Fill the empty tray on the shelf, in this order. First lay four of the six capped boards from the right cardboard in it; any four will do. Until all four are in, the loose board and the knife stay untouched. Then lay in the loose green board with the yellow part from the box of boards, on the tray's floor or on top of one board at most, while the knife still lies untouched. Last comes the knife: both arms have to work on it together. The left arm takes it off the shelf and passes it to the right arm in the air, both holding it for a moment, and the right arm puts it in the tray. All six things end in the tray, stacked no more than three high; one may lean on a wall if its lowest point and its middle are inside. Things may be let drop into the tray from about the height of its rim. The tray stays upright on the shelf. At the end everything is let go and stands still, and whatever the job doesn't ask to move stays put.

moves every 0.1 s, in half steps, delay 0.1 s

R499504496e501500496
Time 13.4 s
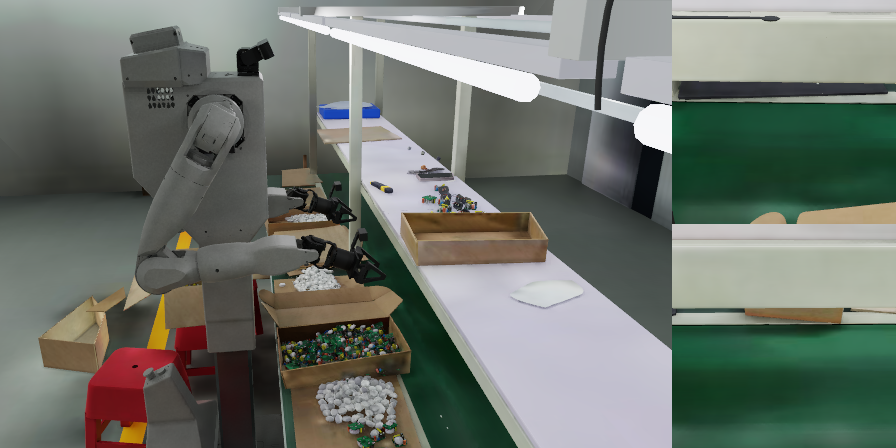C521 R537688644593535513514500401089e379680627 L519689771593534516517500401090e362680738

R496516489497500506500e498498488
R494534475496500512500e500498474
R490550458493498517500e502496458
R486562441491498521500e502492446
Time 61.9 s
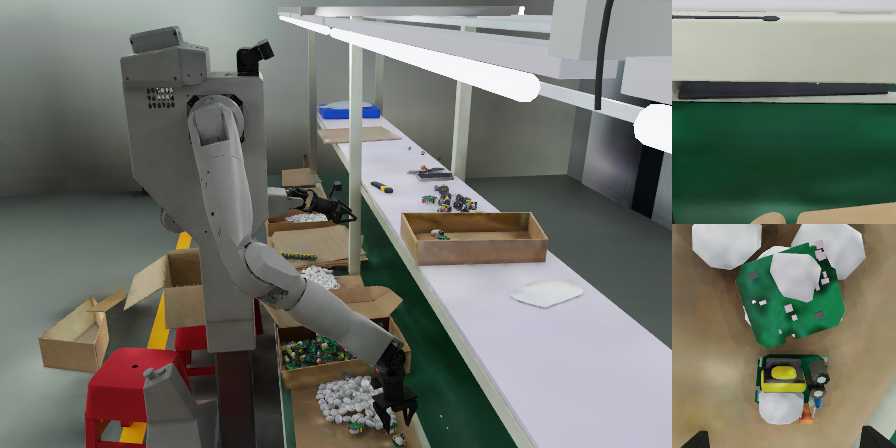C521 R546773575512599492592492539058e453654564 L519689771593534516517500401089e362680738

R503526496
R500524502
R501520504
R505514505
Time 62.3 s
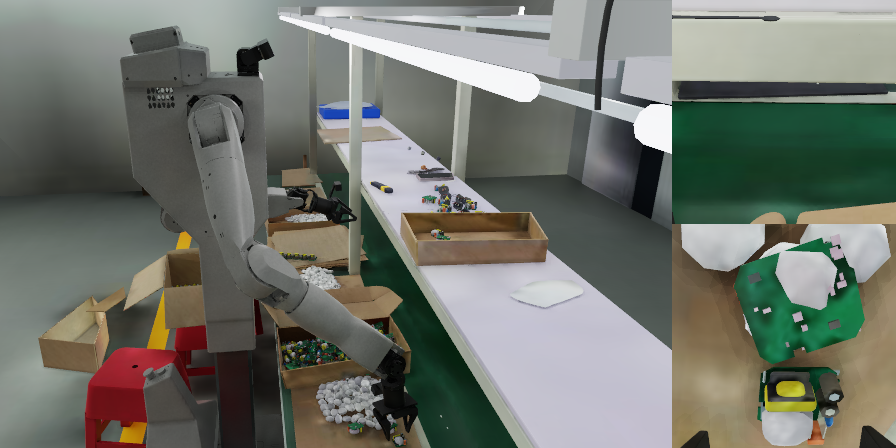C521 R545778574511599492592493539058e455657567 L519689771593534516517500401089e362680738

R508512503
R504514501
R500514500
R502508502500498500494
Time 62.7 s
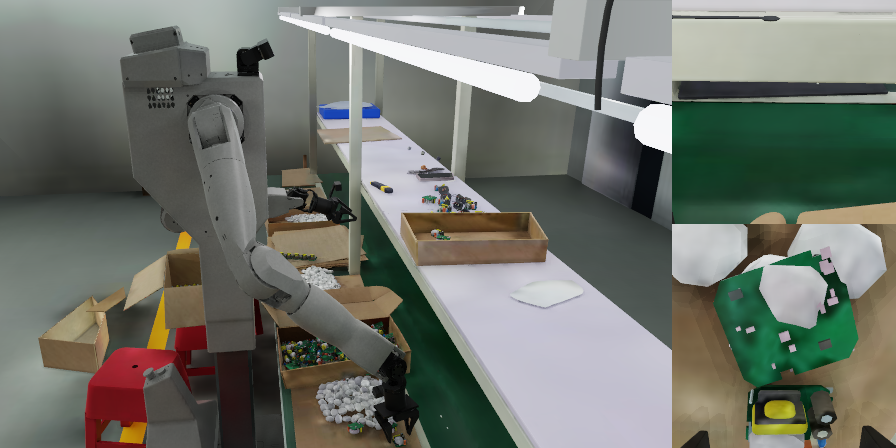C521 R546780573511599492592493539058e455658569 L519689771593534516517500401089e362680738

R502504502500498500494
R502500502500500498488
R502500500500500498488
R500500498500502500488
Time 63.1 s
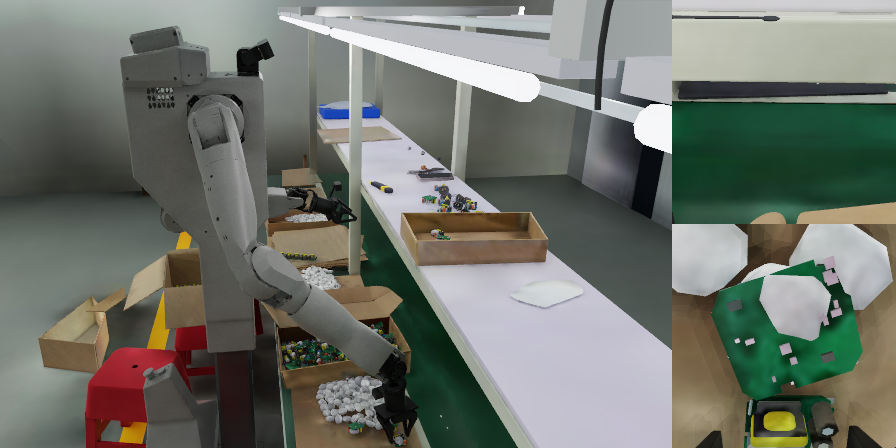C521 R546781574512599492591492540042e456658570 L519689771593534516517500401089e362680738

R500498498500502500488
R500500502500500500488
R500500500500500500488
R500500498500500500488
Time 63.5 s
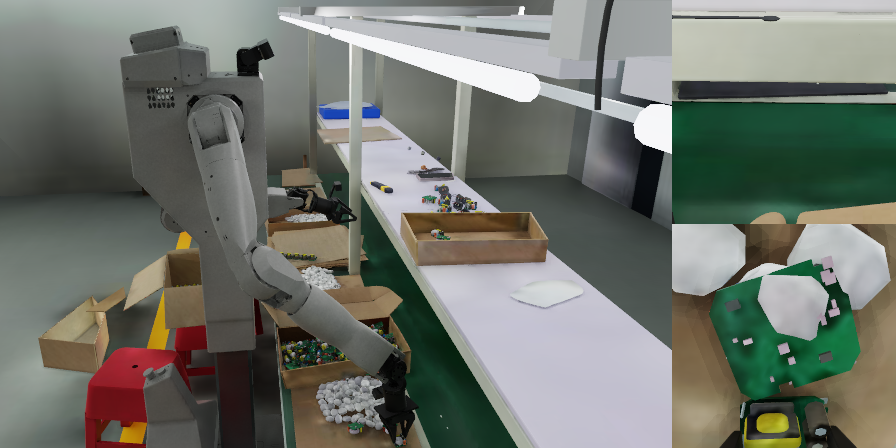C521 R546781574512599492591492540033e456658570 L519689771593534516517500401089e362680738

R500500500500500500494
R500500500500500500494
R500500500500500500494
R500500500500500500504
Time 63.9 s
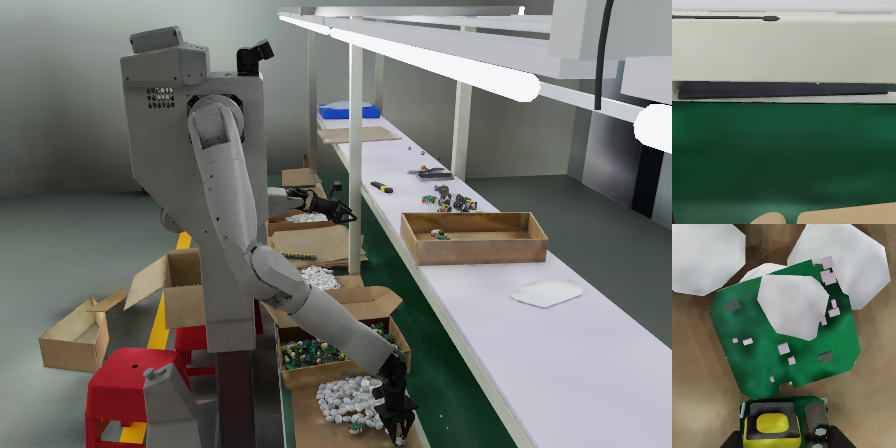C521 R546781574512599492591492540033e455657568 L519689771593534516517500401089e362680738

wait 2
R500460500499500494500
R500420500498502488500
R499392504504508484500
R496386489506514485500
R488398500514520486500
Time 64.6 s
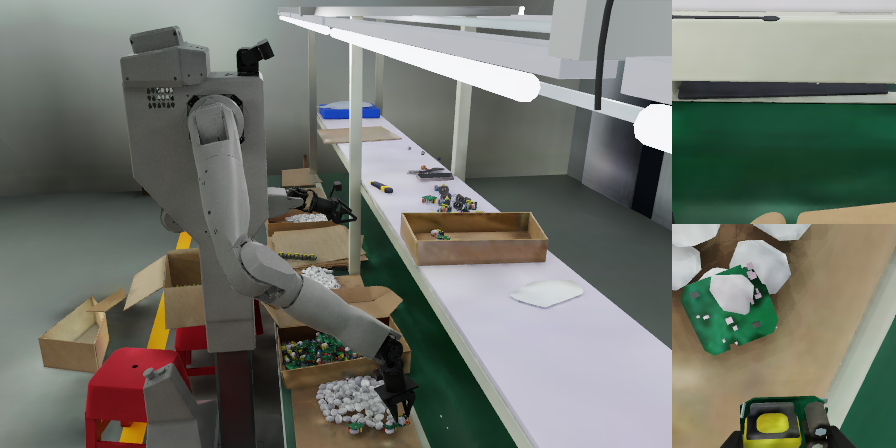C521 R548760578523597495593480532033e448648557 L519689771593534516517500401089e362680738

R486412516522524485500
R484422524526524486500
R480428527526524490500
R480430525526524490500
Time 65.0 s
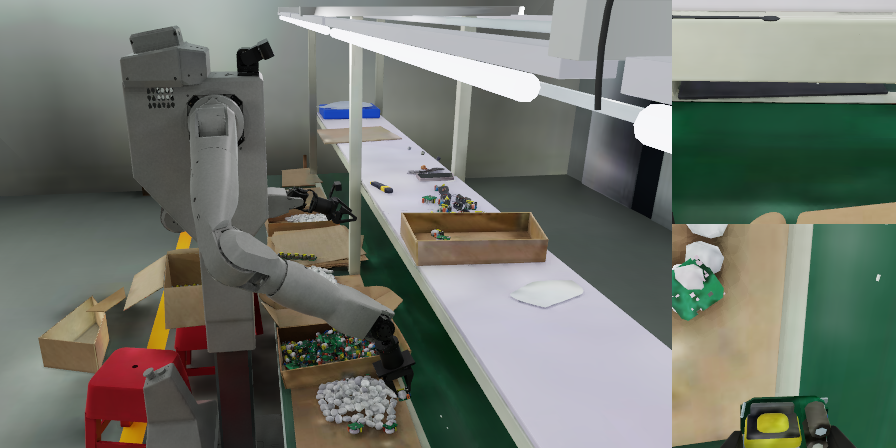C521 R547743584534594509593466509033e440637548 L519689771593534516517500401089e362680738

R484428524524524487500
R485426518524524487500
R482428524526524490500
R480434523524524491500
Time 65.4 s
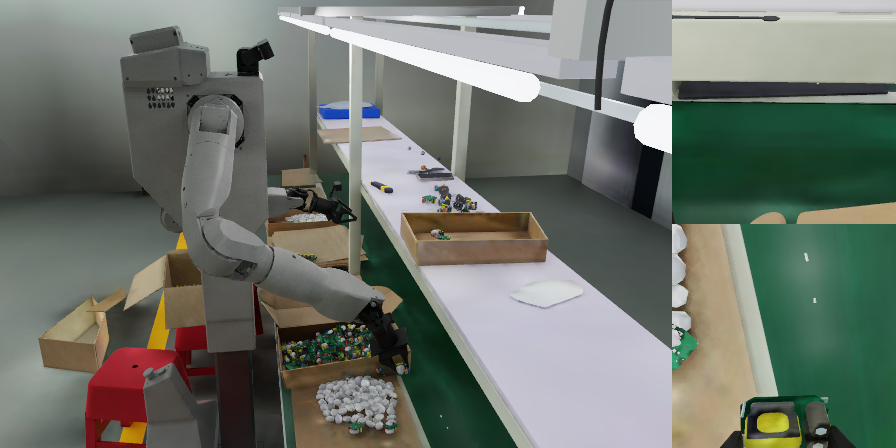C521 R548729589544588519590457488033e435630542 L519689771593534516517500401089e362680738

R482462515513514496500
R482464515513512496500
R488472510511510496500
R490460515513514494500
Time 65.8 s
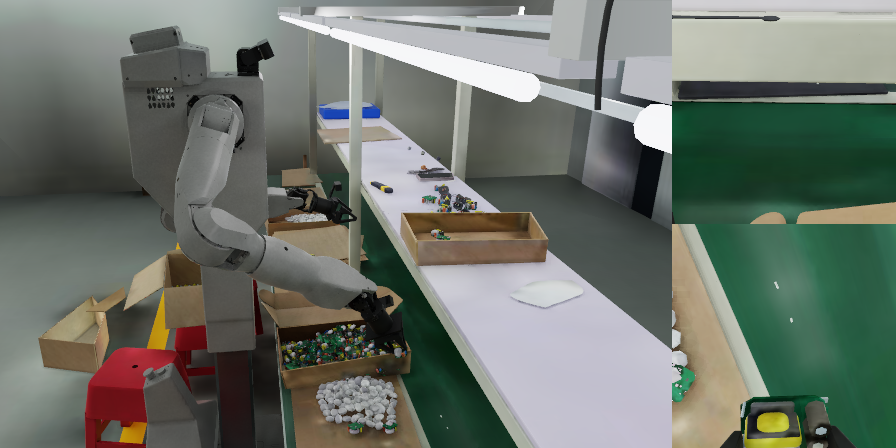C521 R547719592552582523584454473033e432623539 L519689771593534516517500401089e362680738

R486472512512510498500
R490466513513512494500e496460485
R488472512511510496500
R490464513511512496500
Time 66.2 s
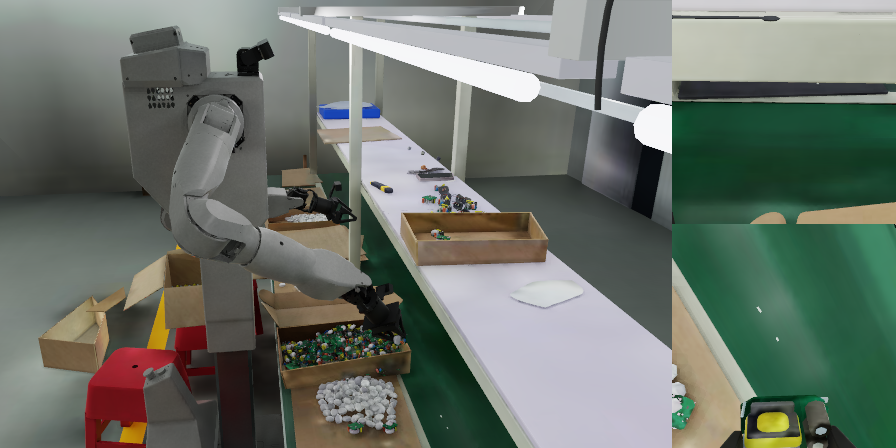C521 R546712594558578525580453461033e430617537 L519689771593534516517500401089e362680738

R492466515513510496500
R489452523517516492500
R486440528524522489500
R483426536530528488500e422532507
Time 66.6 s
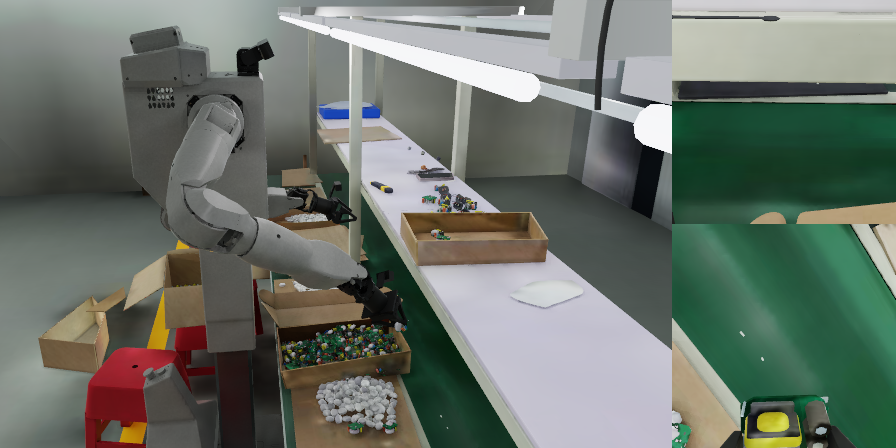C521 R546703597564572526573454450033e427614535 L519689771593534516517500401089e362680738

R482410540535532485500e394568521
R478406539539536483500e375596536
R472412538540536486500e378604549
R480404538541538484500e386608560
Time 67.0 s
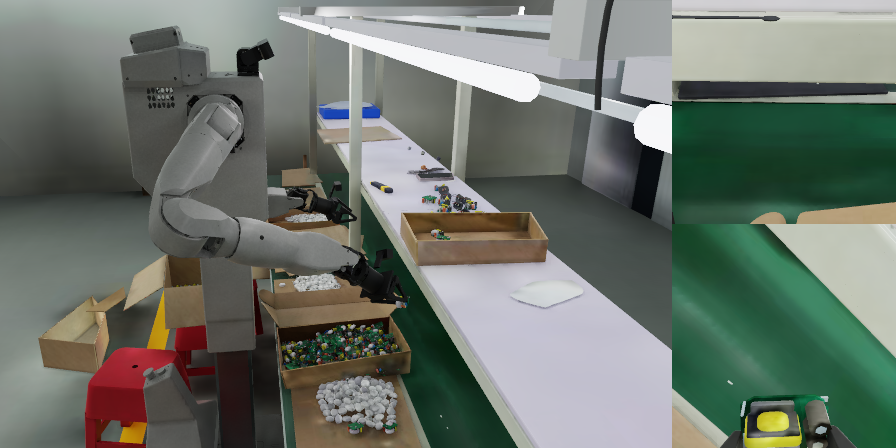C521 R545690604573562528561458433033e416622538 L519689771593534516517500401089e362680738

R489388537541540480500e397614570
R492382539543540480500e408616579
R496376542544542478500e422620588
R496374544544542478500e435622596
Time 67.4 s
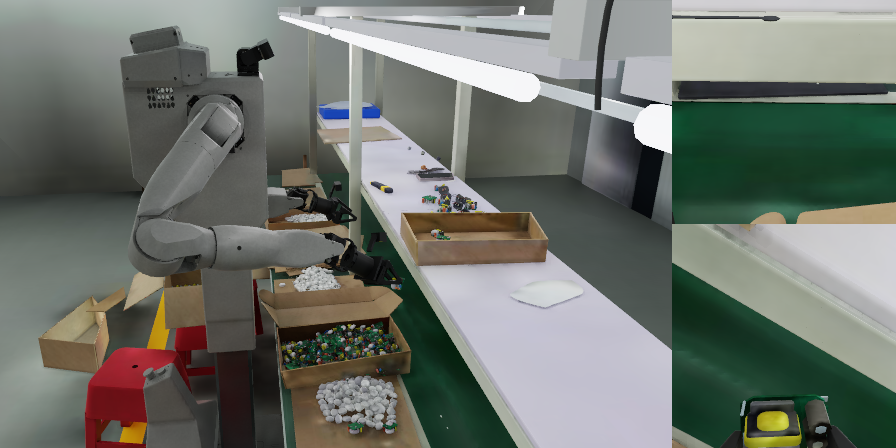C521 R544674610584549523541469414032e402638549 L519689771593534516517500401089e362680738

R501372549544542478500e459626603
R509372552543540480500e484630611
R527374563543540482500e527638619
R542380573542538486500e570642630
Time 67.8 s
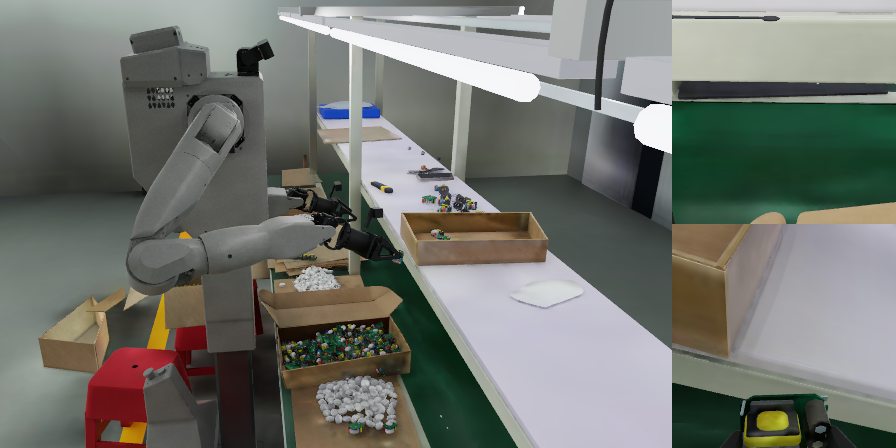C521 R545659615591538514522482404032e400652560 L519689771593534516517500401089e362680738

R560402573534530491500e607622613
R576418574527526496500e633604600
R585432579522520501500e654588593
R575444568518516503500e638562567
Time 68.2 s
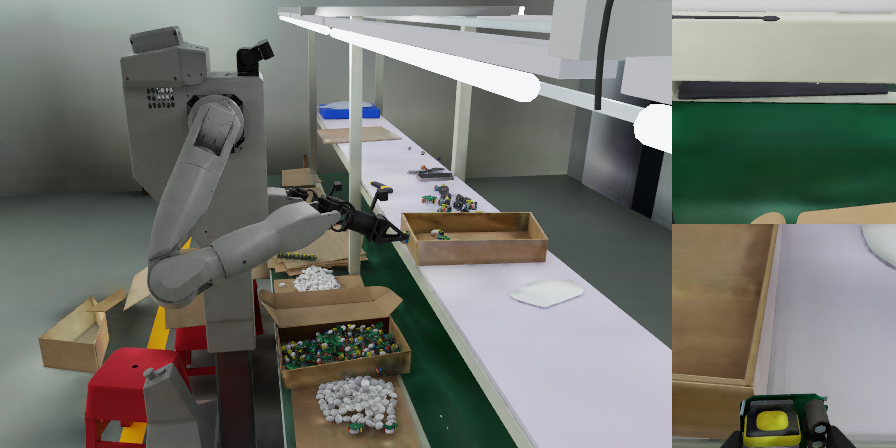C521 R552650624593535507509495401032e411666572 L519689771593534516517500401089e362680738

R585462567513512508500e647546556
R595478568508506511500e654534551
R601490567504504515500e659524549
R587492555502502512500e635512534
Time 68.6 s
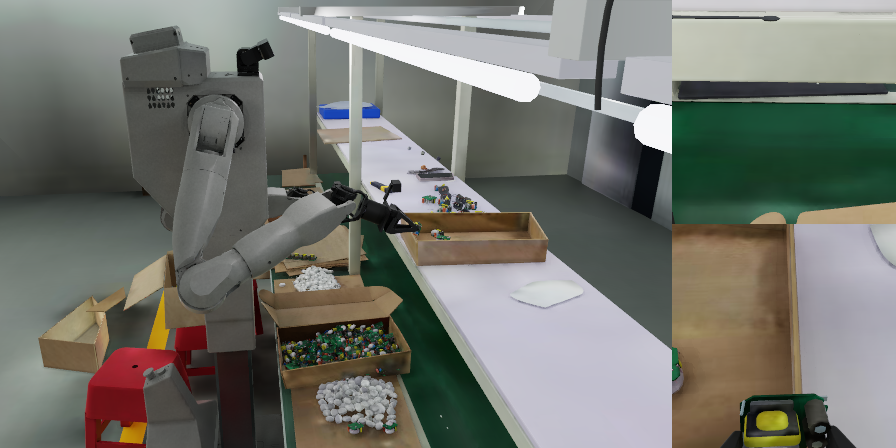C521 R562649631592540505506499400032e427671578 L519689771593534516517500401089e362680738

R587506553502502516500e632506536
R589516552499500520500e628502539
R590526550499500524500e623500544
R571520537499500518500e597494528
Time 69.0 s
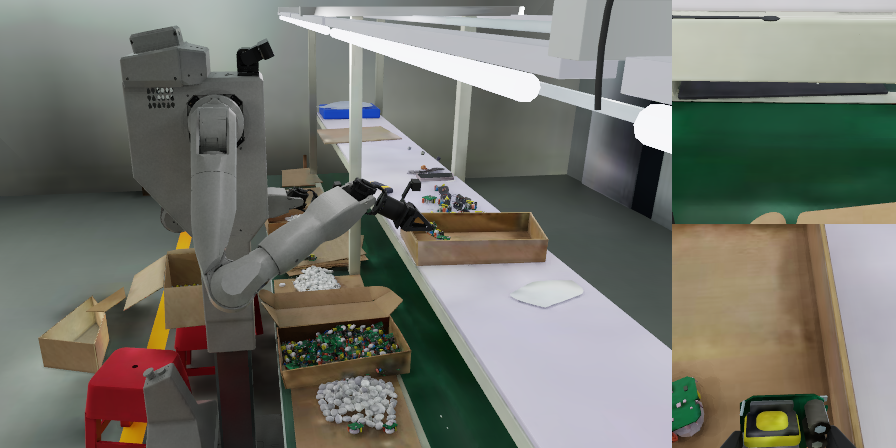C521 R572652637587549504505500400032e441672582 L519689771593534516517500401089e362680738

R547506523501500510516e562492517
R521492507500500502516
R503492496498502498512
hold
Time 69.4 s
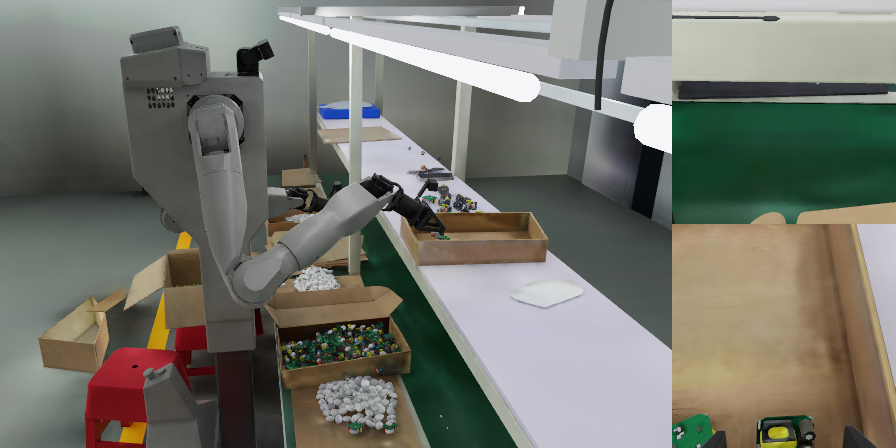C521 R578653640585552504505500400047e450671585 L519689771593534516517500401089e362680738

hold
hold
hold
R474476470501500490500
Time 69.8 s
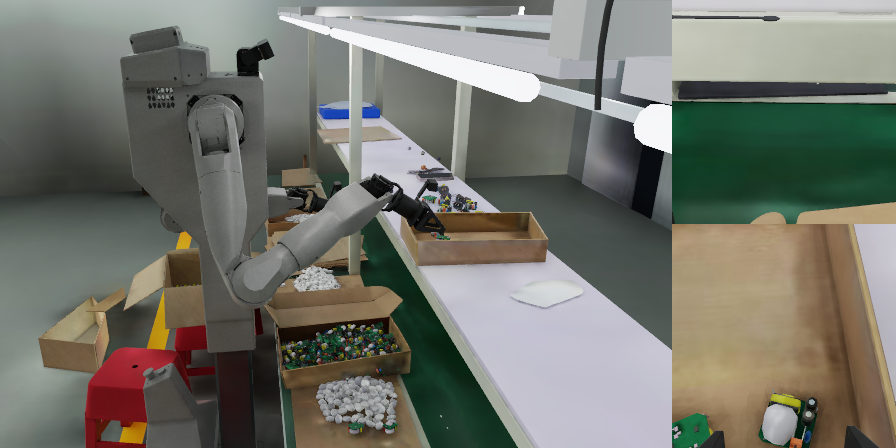C521 R577653640586552505505501400047e447670581 L519689771593534516517500401089e362680738

R450452442501500478500
R438458426499500480506e416448395
R439474430496500485506e420442399
R442482441497498490500e421444416
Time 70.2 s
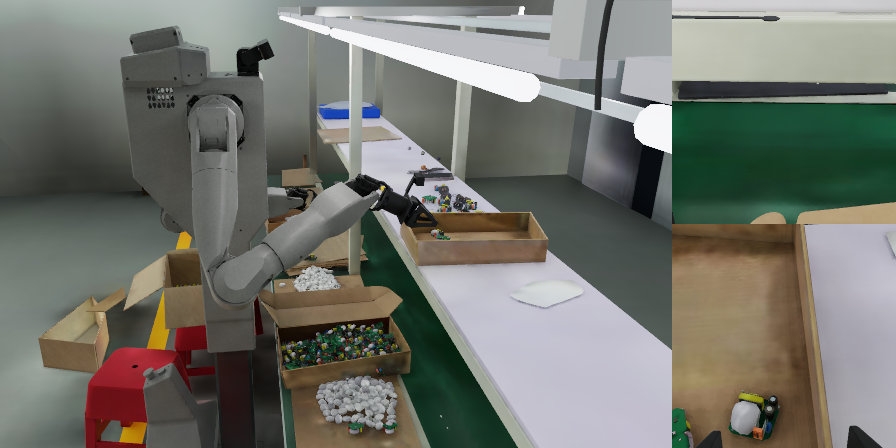C521 R568644628591540504504500400051e437665571 L519689771593534516517500401089e362680738

R461492460499500494500e447464448
R461496464499500494507e442466457
R454496457501498494507
R449492446499500494500
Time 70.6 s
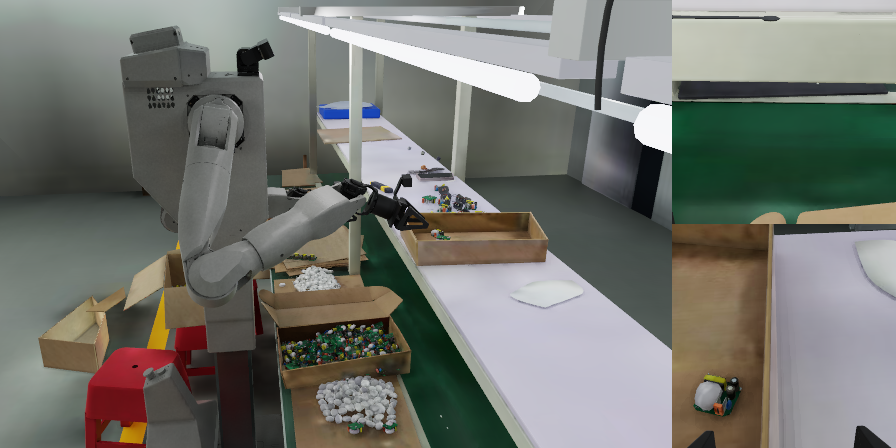C521 R562642622593536505504501400057e427659563 L519689771593534516517500401089e362680738

R459504460e435472472
R462504466500498498506e440478481
R470502471501498496506
R474502474
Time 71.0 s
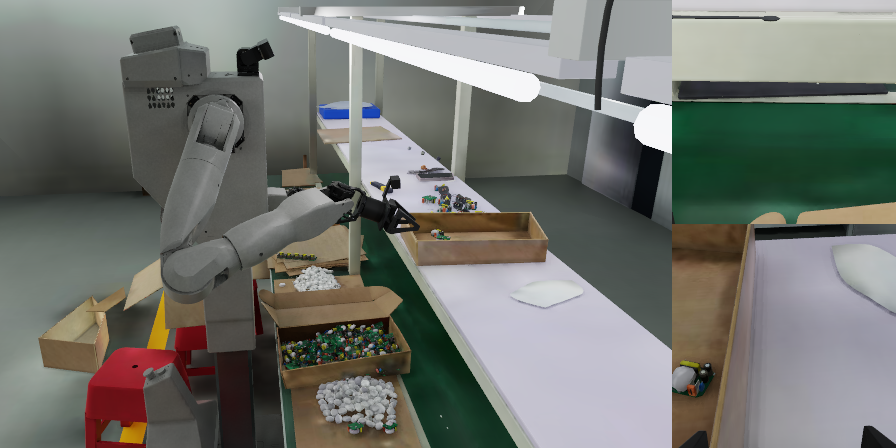C521 R555641614594533504505500400062e416655558 L519689771593534516517500401089e362680738

R479504481
R482500485500500498500
R488498486
R488500488
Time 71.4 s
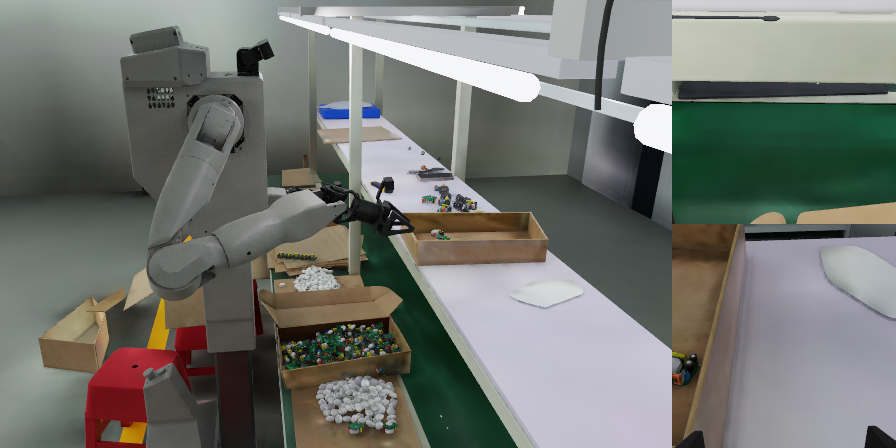C521 R552641610595532504505499400062e409652557 L519689771593534516517500401089e362680738

R489500490
R490496488500500498500
R490498488
R493500491
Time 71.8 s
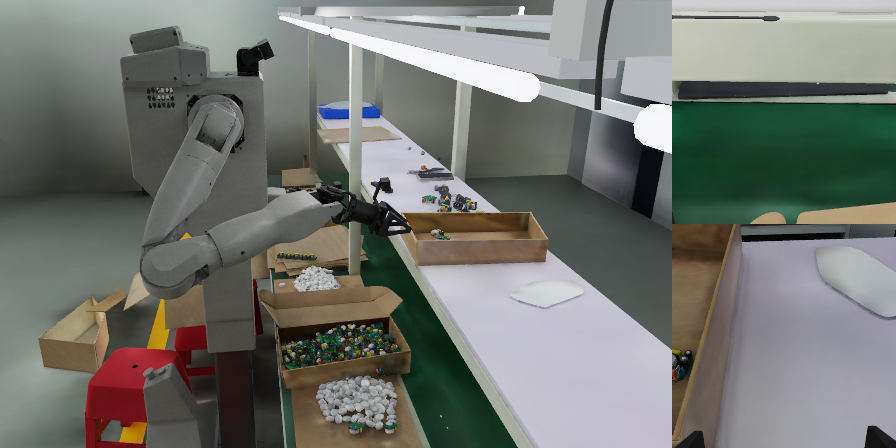C521 R550640608595532505505499400062e406651557 L519689771593534516517500401089e362680738

hold
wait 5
L503502496e502500500
L509504483498502500500e506502501
L517508464496506501500e512506504
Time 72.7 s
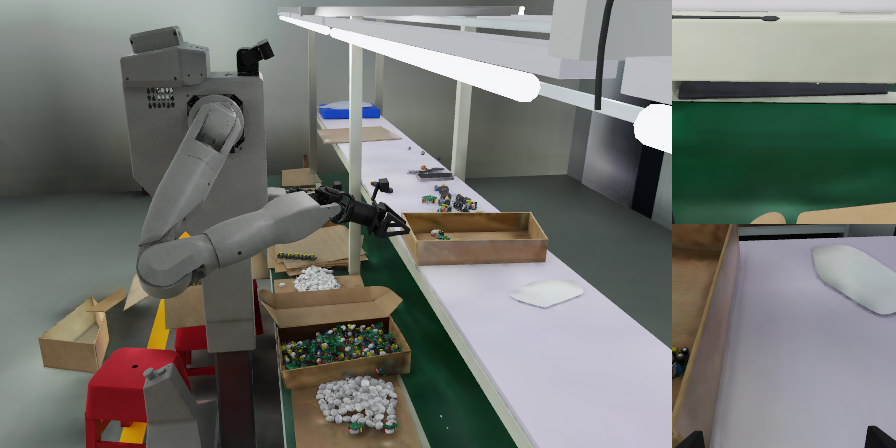C521 R549641608595532505505499400062e405651557 L519690768593535514515499401089e363681739

L528514446493510503500e519508507
L538512431492512501500e529512508
L545512416490516501500e535514511
L545516397490518503500e539516512
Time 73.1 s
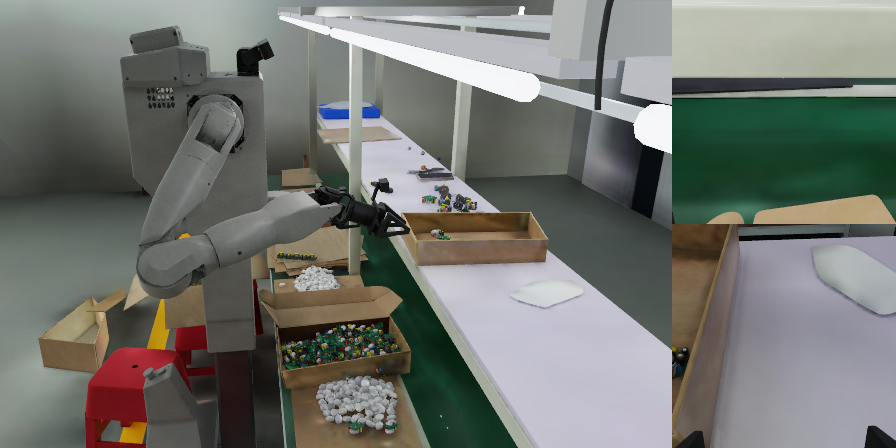C521 R549641608595532505505499400062e405651557 L525692755593536505507494400089e367682740

L545518383489520504500e544516515
L545518369489524506500e550518515
L541520360491526507500e554518518
L535520356495528507500e558516521
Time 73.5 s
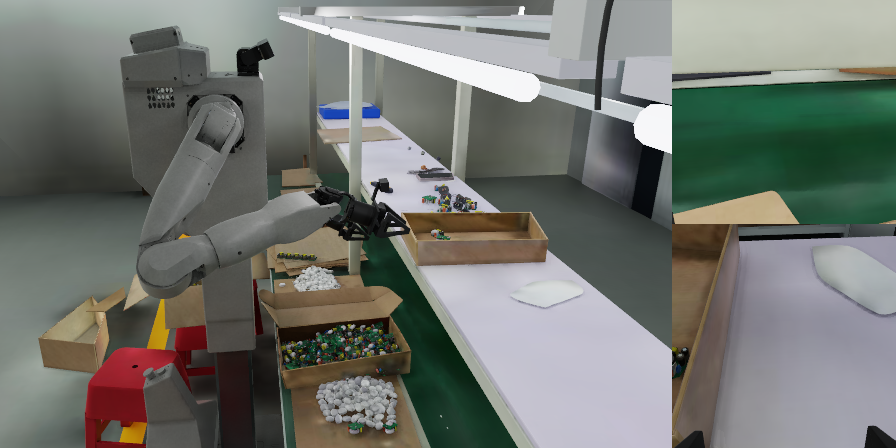C521 R549641608595532505505499400062e405651557 L533697728591540486491486401089e375685742

L525522346497530508500e559516523
L515526344499530510500e561514523
L503532345501532510500e563512525
L490538349503534510500e565510526
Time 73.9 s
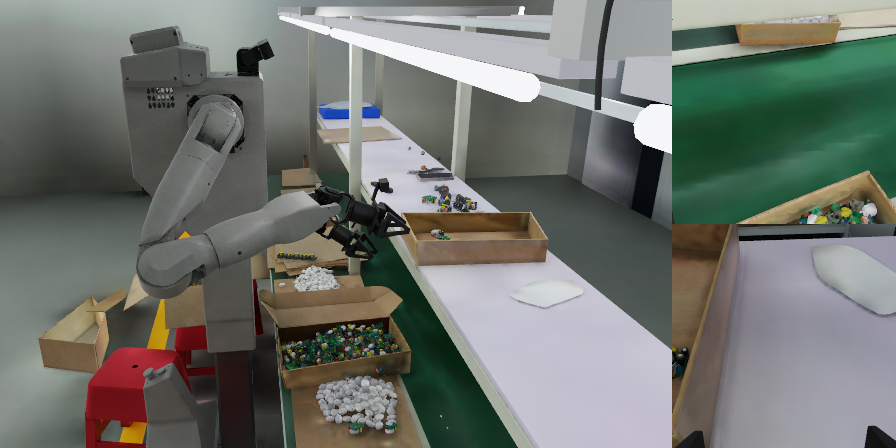C521 R549641608595532505505499400062e405651557 L534702695582546466470482406089e386688746

L476544357506534511500e565508528
L465550368512532514500e565506528
L457556379514532512500e566504530
L451564396517532511500e566502530
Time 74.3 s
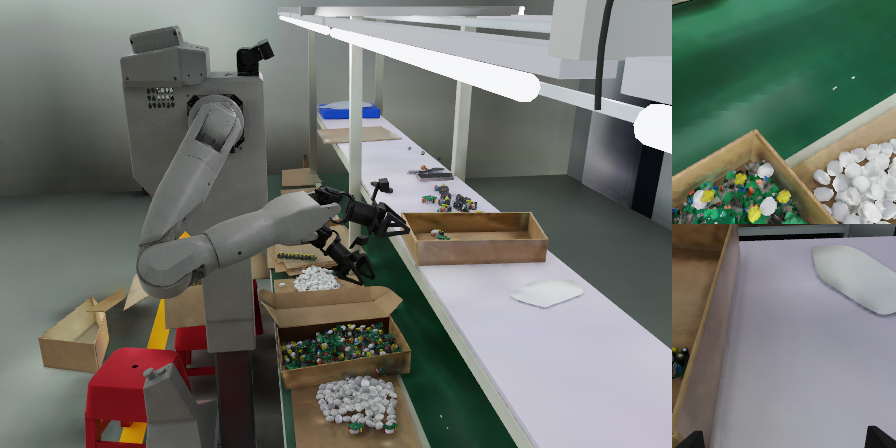C521 R549641608595532505505499400062e405651557 L526712665567555450450483415089e398689751

L444574415521532511500e564500532
L439580432523530511500e562498531
L437582450523528509500e560496531
L440584469525526508500e556494532
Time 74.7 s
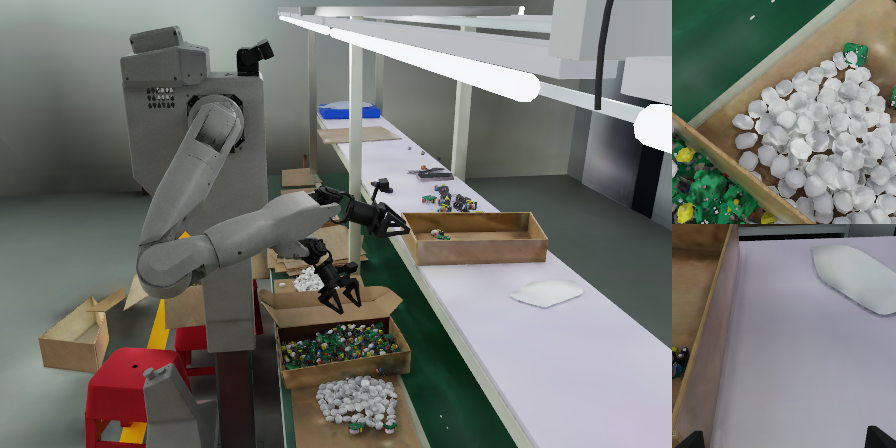C521 R549641608595532505505499400062e405651557 L511727647550567445433489427089e409689756

L441588487527524508500e554492532
L447586502527520508500e552490530
L454580513525518506500e547490527
L460576522524518503500e543490526
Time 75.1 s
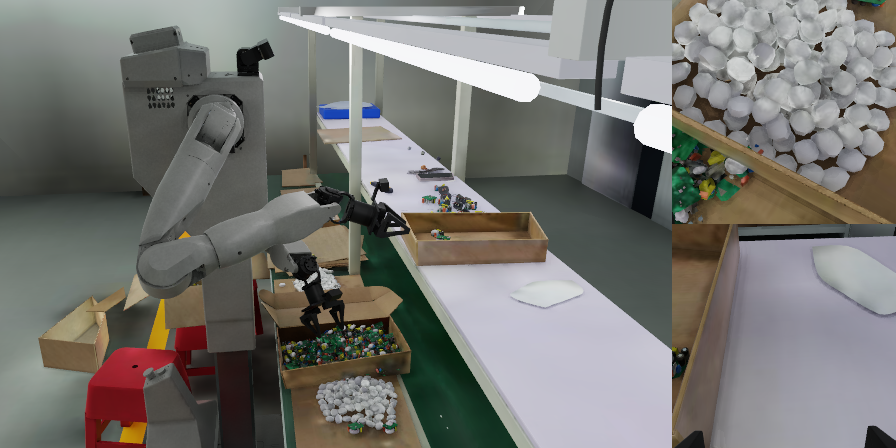C521 R549641608595532505505499400062e405651557 L497744644537579450422497437089e418687762

L465570529524516503500e539490524
L473562534522512503500e533490521
L481550534518510501500e528492518
L488540529514508500500e524492516
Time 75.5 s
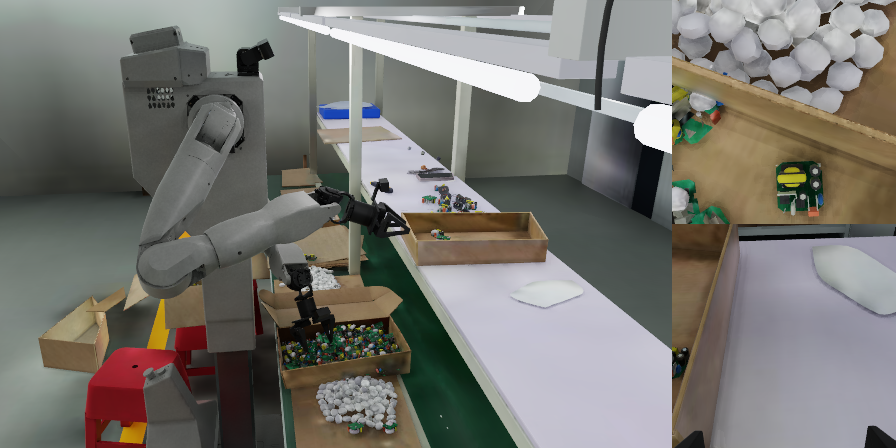C521 R549641608595532505505499400062e405651557 L488758650530587459416504446089e424686766

L490530525510504501500e519494511
L498518516506502501500e511496506
L503506508e506498503
L504502503
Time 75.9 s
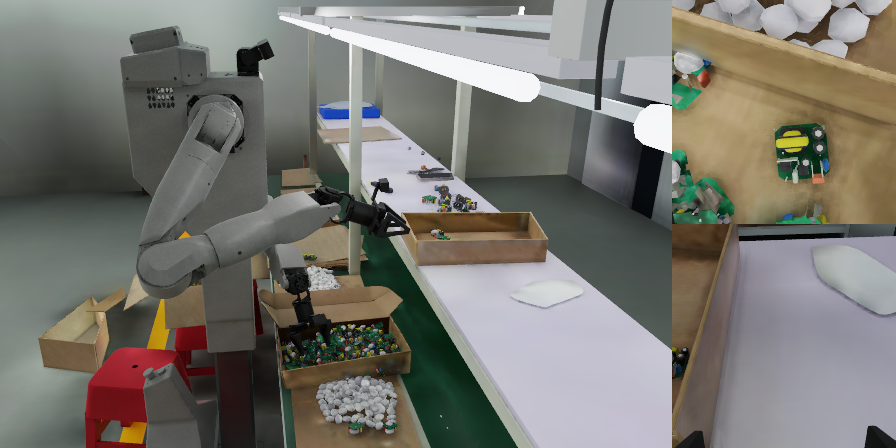C521 R549641608595532505505499400062e405651557 L487761652528588462415505448089e426685767

hold
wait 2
L501524496511494510494
L499548492521488521494
L497556477523486526488
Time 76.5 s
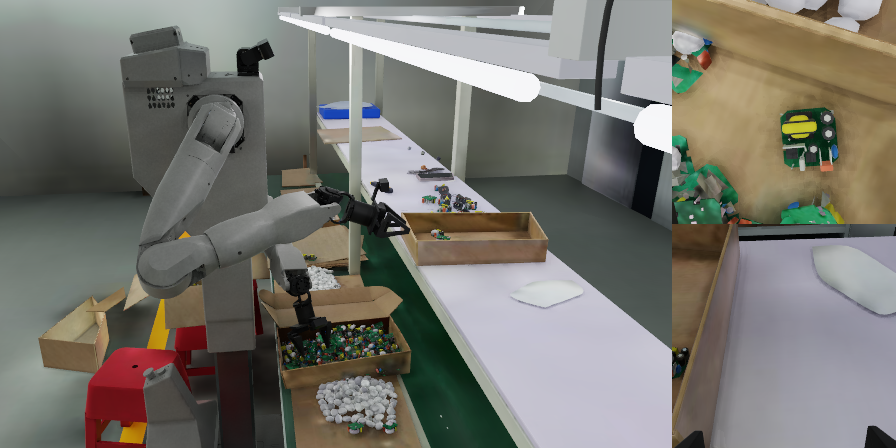C521 R549641608595532505505499400062e405651557 L488767655524593472417505445083e428685763

L491544464517488523488e541500429
L488530472510492516488e552492459
L498526486505500507488
L532522503503498496488
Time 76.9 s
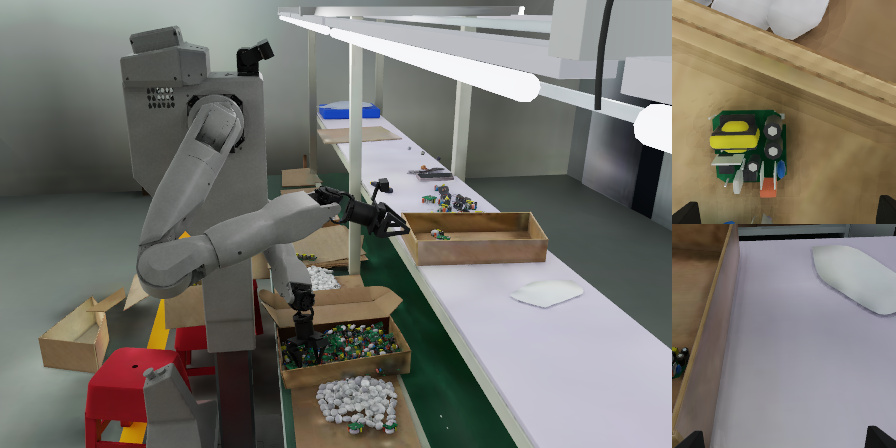C521 R549641608595532505505499400062e405651557 L485775649513597480419499441061e433685752

L524524503501498496493
L507520495e531492494
L499514490e535490495
L503510490
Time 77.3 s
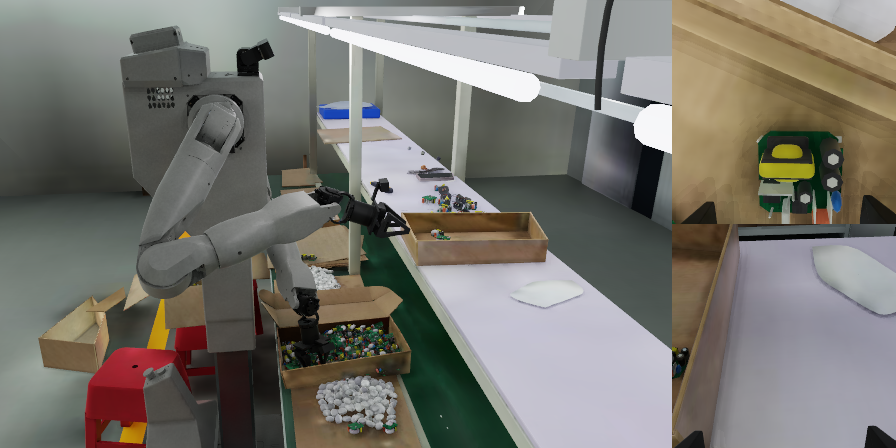C521 R549641608595532505505499400062e405651557 L484780649513597481419499441056e437685751

L523506495
L515510496
L505510495e525492494
L501506494500500502494e523492497
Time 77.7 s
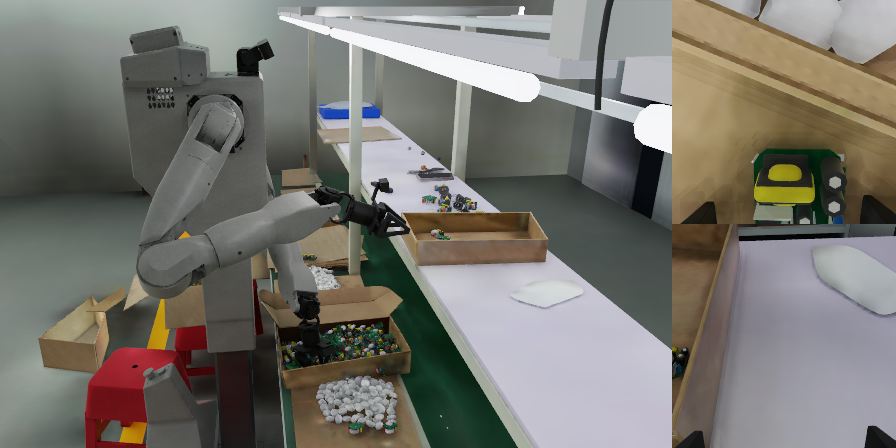C521 R549641608595532505505499400062e405651557 L488782649515597481420501440056e440684750

L505502497500500502494
L504502499500500500488
L500500500500500498488
L500500500500500498488
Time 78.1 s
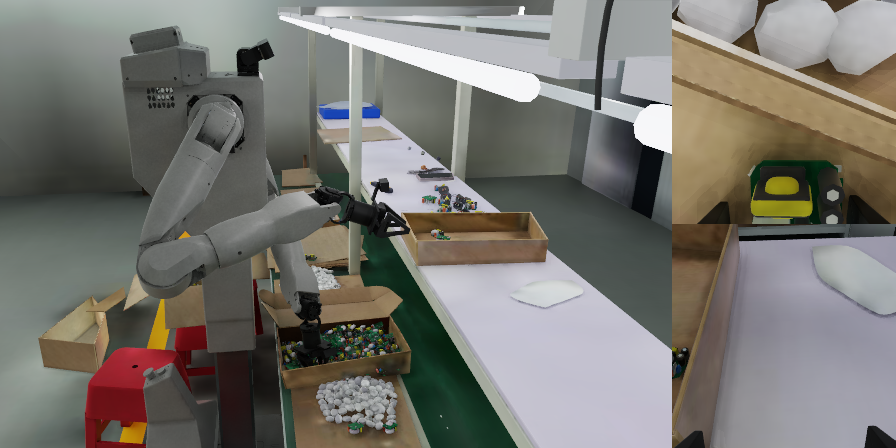C521 R549641608595532505505499400062e405651557 L488782649514597481419500441039e443683750

L500500498500500500488
L498500498500500500488
L498500500500500500488
L498500500500500500494
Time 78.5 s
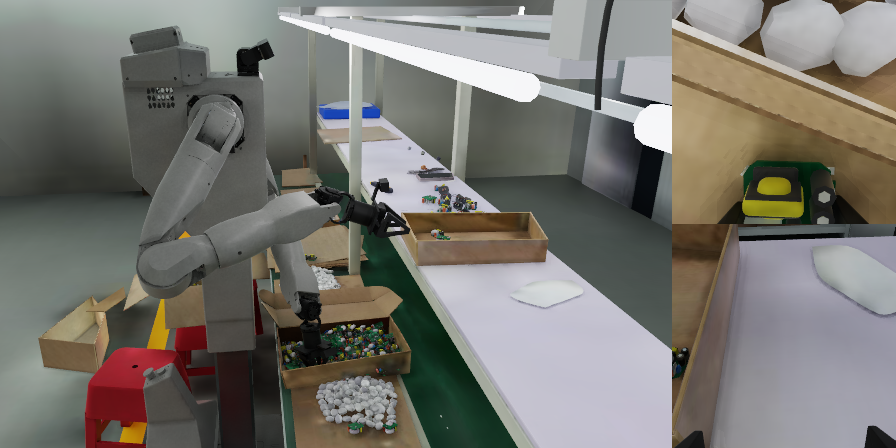C521 R549641608595532505505499400062e405651557 L489782649514597481419500441033e443683750

L498500500500500500494
L498500500500500500494
L498500500500500500504
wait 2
L498460502491500493500
L497422506482500483500
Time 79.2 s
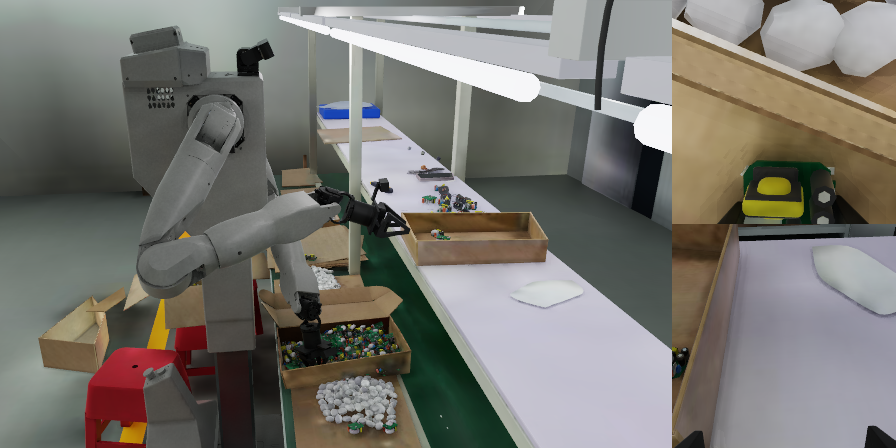C521 R549641608595532505505499400062e405651557 L488776647518596477419501441033e441682755

L500398512479500481500
L512400526481500481500
L531394525483498481500e518476582
L542388520484500484500e532470571
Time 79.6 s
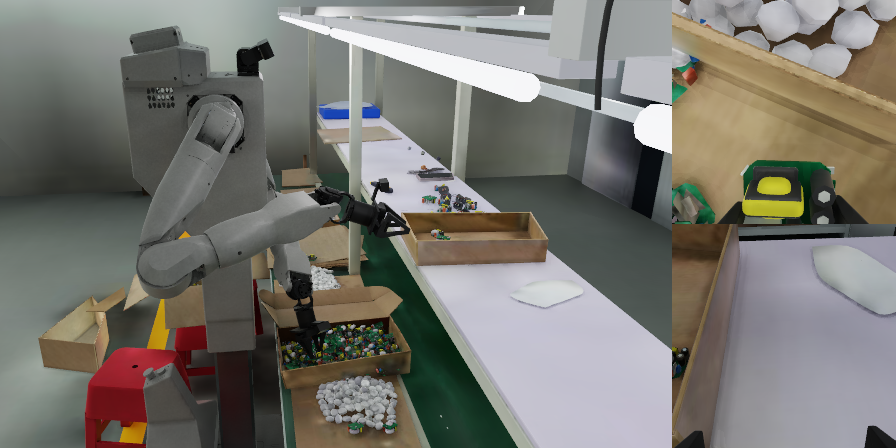C521 R549641608595532505505499400062e405651557 L488757651529589465420502440033e441680768

L558382521486500484500
L564376517485500482500
L554382516487502480500
L552386520491504480500e547458553
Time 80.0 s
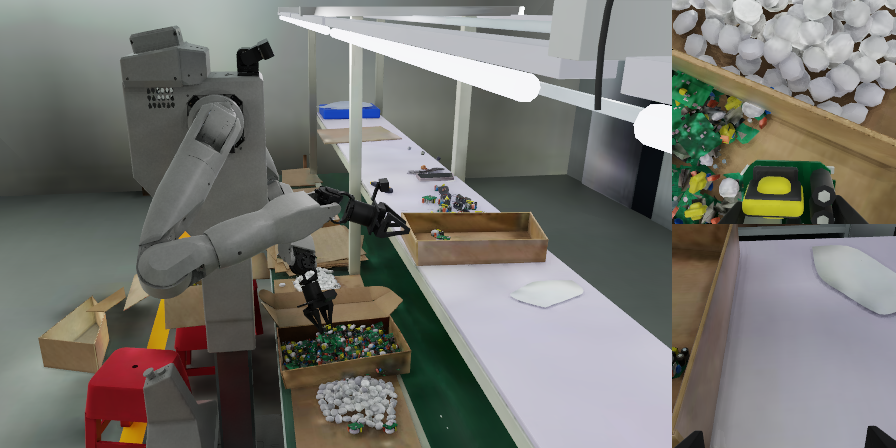C521 R549641608595532505505499400062e405651557 L498736652537582457420505441033e446676778

L550388519493506479500e558452549
L556378516493508477500
L562376517496510473500
L558380519498512471500
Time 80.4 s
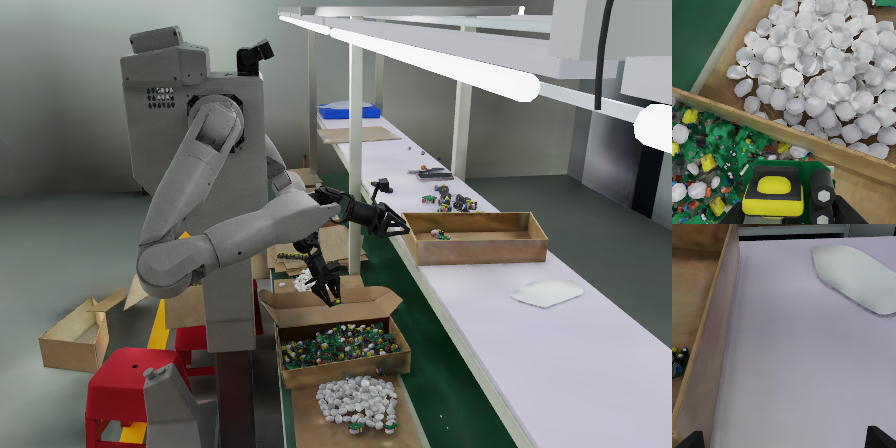C521 R549641608595532505505499400062e405651557 L507712655548573450418516445033e455667787

L554382518500512472500
L552380518500512474500e565432538
L548380515500512474500e567426536
L554374516500514472500e567420536
